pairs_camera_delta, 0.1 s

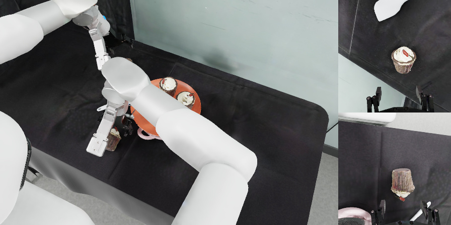R -171 48 888, -22 46 86, -92 -38 -3, 70. L -180 -239 1049, 29 26 92, -94 24 22, 71. Camera 871, 0 -54 -84

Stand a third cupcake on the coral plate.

R: position x=+2 y=+0 z=+0 rotation rx=+0.0 ry=+0.1 rz=+0.1 grip=+1 | L: position x=-2 y=-2 z=+3 rotation rx=+1.3 ry=-0.4 rz=+2.1 grip=+1
